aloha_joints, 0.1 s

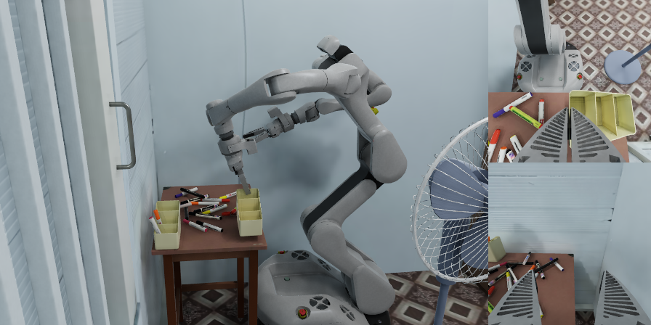R joints -129 3 8 -162 4 -17 6, 329 -254 236, 92 1 -40, 1 -100 0, 119. L joints -50 39 124 -89 -7 -48 -70, 371 156 151, -32 0 -95, 1 100 0, 2. Camera 559 1782 870, -10 -93 -34, -99 11 0
[-0.872, 0.680, 2.157, -1.557, -0.128, -0.833, -1.221, 0.02, -2.250, 0.056, 0.132, -2.830, 0.076, -0.294, 0.112, 0.99]

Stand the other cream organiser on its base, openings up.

[-0.848, 0.668, 2.160, -1.541, -0.106, -0.832, -1.206, 0.00, -2.291, 0.051, 0.090, -2.915, 0.049, -0.333, 0.088, 0.97]
